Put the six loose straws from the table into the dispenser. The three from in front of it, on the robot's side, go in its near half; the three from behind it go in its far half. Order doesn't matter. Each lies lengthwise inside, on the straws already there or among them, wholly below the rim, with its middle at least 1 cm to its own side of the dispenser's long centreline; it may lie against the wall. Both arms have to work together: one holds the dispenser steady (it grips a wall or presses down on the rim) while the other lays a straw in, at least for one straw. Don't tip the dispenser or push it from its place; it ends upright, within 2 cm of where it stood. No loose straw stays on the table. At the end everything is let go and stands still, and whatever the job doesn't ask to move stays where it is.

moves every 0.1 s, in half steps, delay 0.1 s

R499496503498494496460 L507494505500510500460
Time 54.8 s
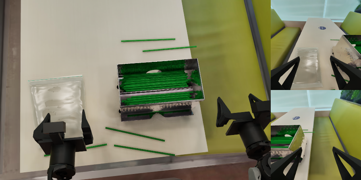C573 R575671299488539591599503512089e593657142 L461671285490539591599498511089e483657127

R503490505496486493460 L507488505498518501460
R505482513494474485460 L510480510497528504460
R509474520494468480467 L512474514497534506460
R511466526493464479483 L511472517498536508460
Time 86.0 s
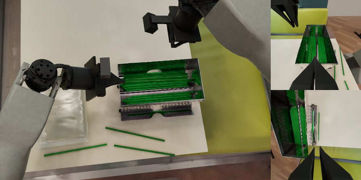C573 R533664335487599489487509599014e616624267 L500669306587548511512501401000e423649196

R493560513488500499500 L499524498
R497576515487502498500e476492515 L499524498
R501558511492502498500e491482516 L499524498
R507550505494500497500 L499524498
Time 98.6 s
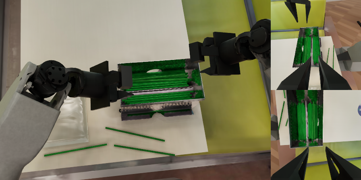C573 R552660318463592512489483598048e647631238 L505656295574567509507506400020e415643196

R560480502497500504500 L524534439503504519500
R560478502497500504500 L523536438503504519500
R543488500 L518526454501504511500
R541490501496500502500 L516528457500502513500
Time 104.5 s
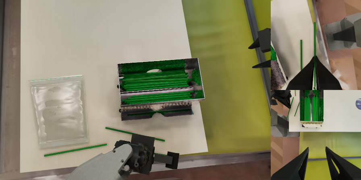C573 R581649319455589505489489599048e666616230 L519705261527596508486512402004e425653181

L495476521e503502505
L497496506e507504496
L500504496
L503500494
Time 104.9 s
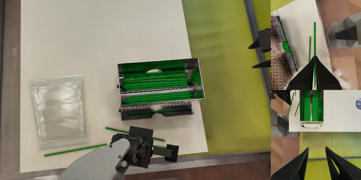C573 R581649319455589505489489599048e666616230 L517699266526596512487515402004e424652184

L504498495
hold
hold
L500482500501498497496
L501466502503496496496
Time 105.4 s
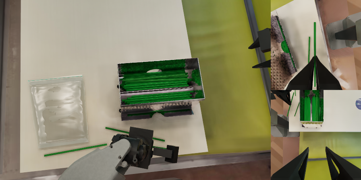C573 R581649319455589505489489599048e666616230 L517700265526596511487515402004e425652184

L504426507507492492496
L502392521511486487496e506504490
L504382541513486486496e518510504
L512392548512486489496
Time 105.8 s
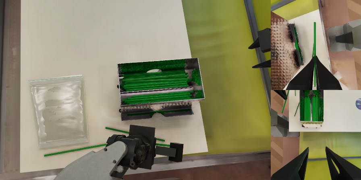C573 R581649319455589505489489599048e666616230 L518684268532593517494520402004e425652184

L526404557508492489496
L523402581509494491496
L519406603511492494496e550506593
L522412609509492495496e556502597
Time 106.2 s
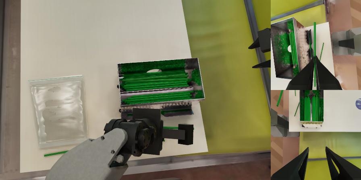C573 R581649319455589505489489599048e666616230 L522666278537590523501524403004e430653193

L524440596506494494496
L523460581503496494496
L517470575504494495496
L511482546
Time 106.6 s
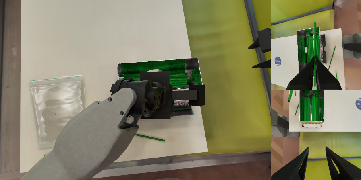C573 R581649319455589505489489599048e666616230 L526655296538588528507528404004e439653208

L506510533486496503496
L504538532468496508496
L502554533468496508496
L501558522474496507496
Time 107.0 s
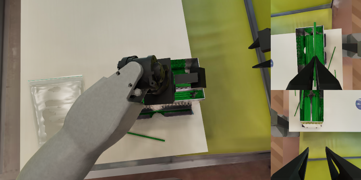C573 R581649319455589505489489599048e666616230 L527660302535592516508514401004e443652216

L499556507476498506496
L502564499474498507496
L500566504476496506496e499486528
L498562505478496505496e495482530
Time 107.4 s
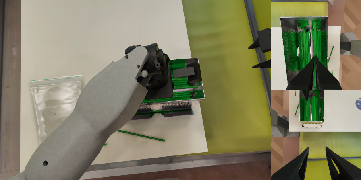C573 R581649319455589505489489599048e666616230 L528674302531595499509496401004e446650221

L491534509487498505496
L487526514493498504496
L494528510495498503496
L497532504494498501496e493490513
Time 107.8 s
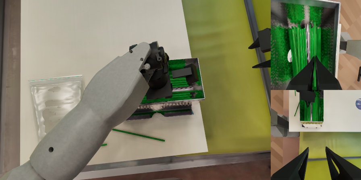C573 R581649319455589505489489599048e666616230 L528683302528595489511485402004e446649224

L499528503494498501496e490488515
L495518503495500503496
L490512510
L492510511498498501496
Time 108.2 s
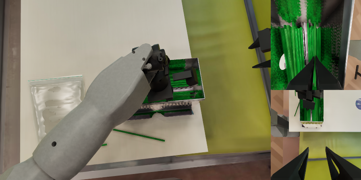C573 R581649319455589505489489599048e666616230 L529688301528595484510481402004e446648226

L497512506496498502496e491488514
L496514505e488486516
L495508507499500503496
L491504509499498503518
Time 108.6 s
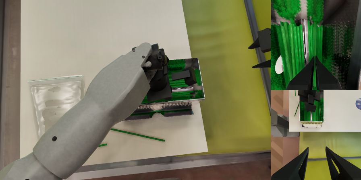C573 R581649319455589505489489599048e666616230 L529691301527594482511478403004e445646227

L494500506500498500518
L495496507500500500514
L496496505e490492507
L497496506
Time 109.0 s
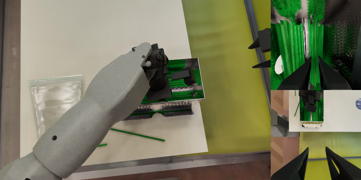C573 R581649319455589505489489599048e666616230 L529692302527594482511478403020e445646228

L493496508
L494498506
L494498506
L494498506
L494500506
L494498506
L494498506
L494498506
L494498506
L494498506
L496500505
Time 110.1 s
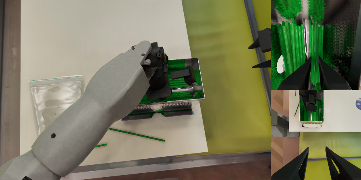C573 R581649319455589505489489599048e666616230 L528691302528594481511478403020e445645229

L497500504
hold
hold
L500482500506498499500
L500466500512500496500
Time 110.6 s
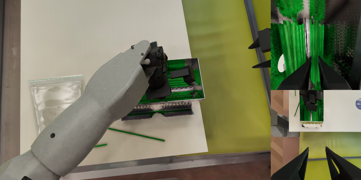C573 R581649319455589505489489599048e666616230 L528691303527595482511479403020e444645228

L501430497524502489500
L499398503533500485500
L494390494536500483500
L493398490535500486500
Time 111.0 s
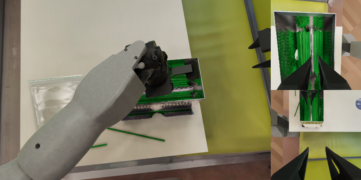C573 R581649319455589505489489599048e666616230 L528674305534594501511497401020e439645224

L481416476534502484500
L468430470534502484500
L450468454519500492500
L439498446
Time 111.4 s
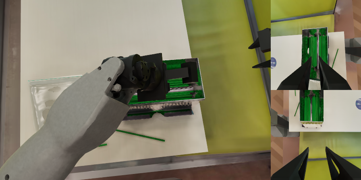C573 R581649319455589505489489599048e666616230 L523655303544586525512521403020e432647214

L435506451499498503500e467508429
L458504468e490514447
L464516467
L466526453497502499500
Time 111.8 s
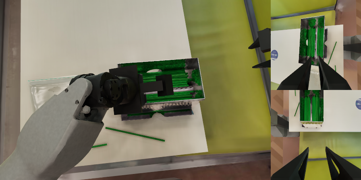C573 R581649319455589505489489599048e666616230 L511656296542587527514523404020e424648202

L446528450
L450526466
L454526466497498504500e488504443
L450526461e490504435
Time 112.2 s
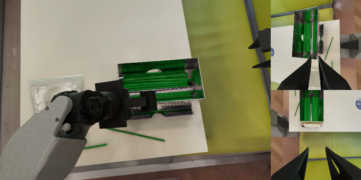C573 R581649319455589505489489599048e666616230 L502660289542587526514522404020e419647191

L446528454496498502500
L464528458494500501500
L460526463
L451524463498500501500
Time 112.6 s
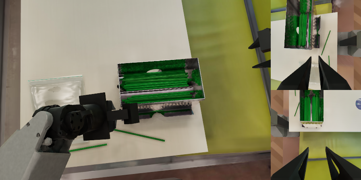C573 R581649319455589505489489599048e666616230 L493664283541588525515521403020e416646180

L440524460499498503500e480486429
L456526460e488490443
L465530460496498502500
L459534458
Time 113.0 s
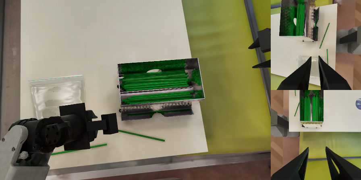C573 R581649319455589505489489599048e666616230 L482668277539588526516521404020e412643168

L447534456496498502500
L457532462495498503500
L469540467495500503500
L465550469495498503500
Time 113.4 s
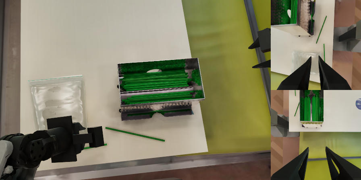C573 R581649319455589505489489599048e666616230 L474673271538589526516521404020e409640158

L459560465493498504500
L471546470495498503500
L480550479495498503500
L483564484495498503500
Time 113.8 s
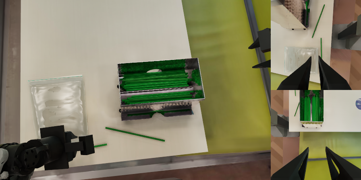C573 R581649319455589505489489599048e666616230 L468683266536590524518519403020e408638152

L484568483493498504500
L488556486493498504500
L499546489495498503500
L501542497
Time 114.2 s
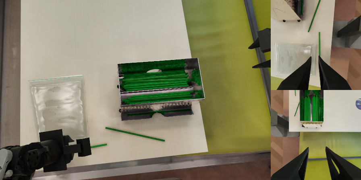C573 R581649319455589505489489599048e666616230 L464694264532592521519516403020e409638151

L504538498498498501500
L503532496
L501524497498498501500
L502520499
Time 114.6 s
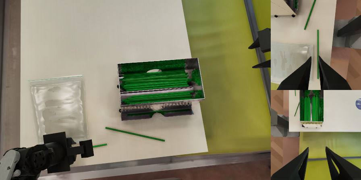C573 R581649319455589505489489599048e666616230 L464701263531593520519515403020e411640150

L504518498498500501500
L503516501
L503514501498500501500
L503514501
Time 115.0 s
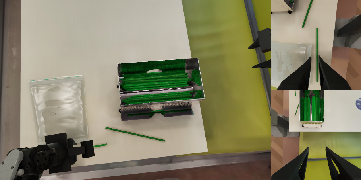C573 R581649319455589505489489599048e666616230 L464704263530593519520514403020e412640150

L503510501
L503506501
hold
hold
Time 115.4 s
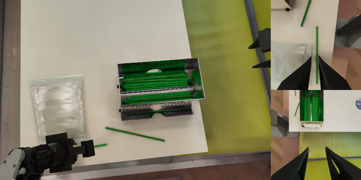C573 R581649319455589505489489599048e666616230 L464706263530594519520513403020e412641151

hold
hold
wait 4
L500504496
L501508493
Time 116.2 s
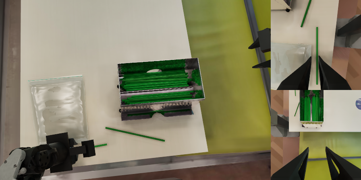C573 R581649319455589505489489599048e666616230 L464706263530593519520513403020e413641151

L502508490
L502512495
L502516495
L502516495
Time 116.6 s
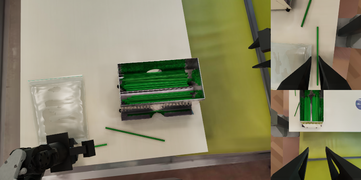C573 R581649319455589505489489599048e666616230 L464707263530593520519514403020e413641150

L501514497
L499514498
L501514497
L501514497
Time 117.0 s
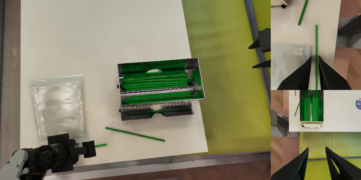C573 R581649319455589505489489599048e666616230 L464710263530593519520514403020e414642150

L501516497
L500500500
hold
hold
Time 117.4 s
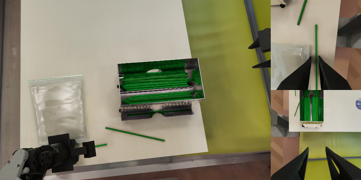C573 R581649319455589505489489599048e666616230 L464710263530593519519514403021e414642150

hold
L501502497500500500479
L502502499500500500479
L501502497500502500491
hold
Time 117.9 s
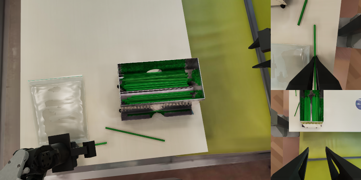C573 R581649319455589505489489599048e666616230 L464710263530593520519514403004e414642150

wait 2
L499488498
L499472498
L498446508
L498426517
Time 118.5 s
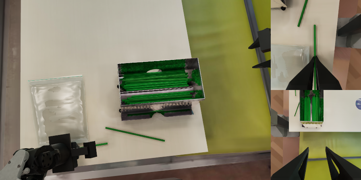C573 R581649319455589505489489599048e666616230 L465708263531593519518514403004e414642151

L493448517
L493478513
L498494501
L497498499
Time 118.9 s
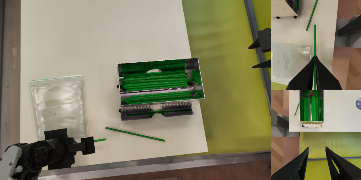C573 R581649319455589505489489599048e666616230 L464699265530593520518515403004e411640152

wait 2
L500470500501500497496
L503442501503502496496
L515408510504504495496
L525388521506504494496
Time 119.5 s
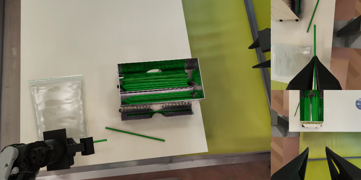C573 R581649319455589505489489599048e666616230 L465693264532593519518514403004e410639153

L548390538507504496496
L561400551508504498496
L568424554507504496496
L564444552505502497496
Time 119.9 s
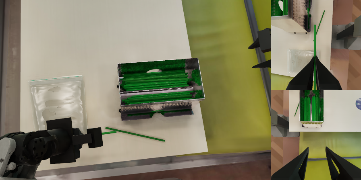C573 R581649319455589505489489599049e666616230 L474675270535591521515516403004e408640162

L560456549
L541468535
L540470537
L549472540504500498496
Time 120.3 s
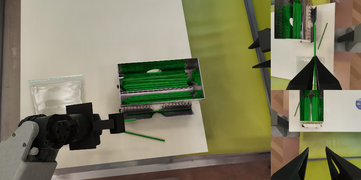C573 R581649319455589505489489599049e666616230 L485668278536591522515518403004e413644175

L563470541
L547470536
L543470538
L549472540
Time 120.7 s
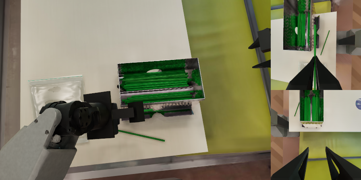C573 R581649319455589505489489599049e666616230 L496663284537590522514518403004e418647186

L559472543
L549470537505502497496e539514552
L545470537e538510550
L549472537
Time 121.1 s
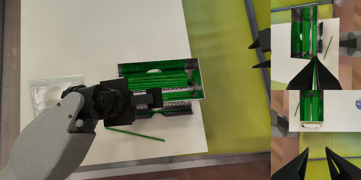C573 R581649319455589505489489599049e666616230 L505659290537590523514519403004e424649197

L562472539
L547470536
L547482536500500496496
L555498539496500497496
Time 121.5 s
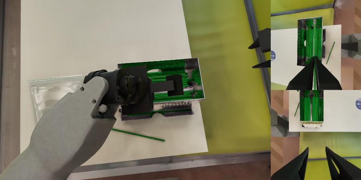C573 R581649319455589505489489599049e666616230 L515655297538589524513520403004e432650208

L562506544493500499496
L549498524
L527514520488500499496
L514546513476500502496
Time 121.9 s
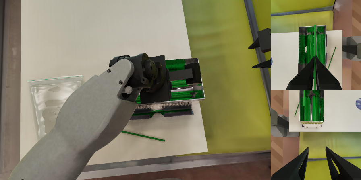C573 R581649319455589505489489599049e666616230 L525658302539590518513514402004e440650216

L511560517474500503496
L511562508476500502496
L512562501475500500496e510494519
L506564499475500500496e503492519
